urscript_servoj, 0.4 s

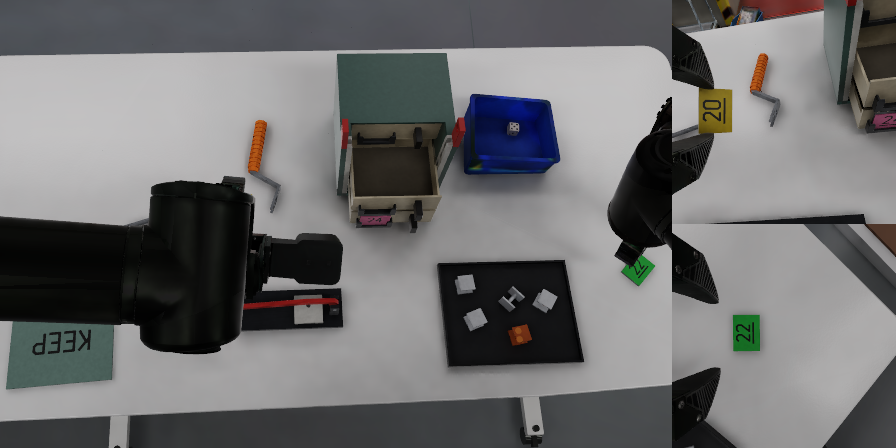R joints -58 -42 65 -65 -152 -65 -90, 470 -457 56, -17 -16 -97, -71 71 1, 61. L joints -91 31 -106 -118 55 80 13, 498 111 111, 58 3 -81, -81 9 -58, 43. Camera 174 11 858, 38 -4 -92, -2 -100 4
servoj([-1.0185, -0.7379, 1.1303, -1.1413, -2.6492, -1.1306, -1.5651]) # right
rq_move(91) # right
servoj([-1.5838, 0.5341, -1.8443, -2.0661, 0.9531, 1.4031, 0.2268]) # left
rq_move(141) # left

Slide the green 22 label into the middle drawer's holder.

servoj([-1.0792, -0.7545, 1.2324, -1.1405, -2.7682, -1.1544, -1.5039]) # right
rq_move(90) # right
servoj([-1.8018, 0.4006, -2.1303, -2.1352, 0.8771, 1.3608, 0.1551]) # left
rq_move(170) # left
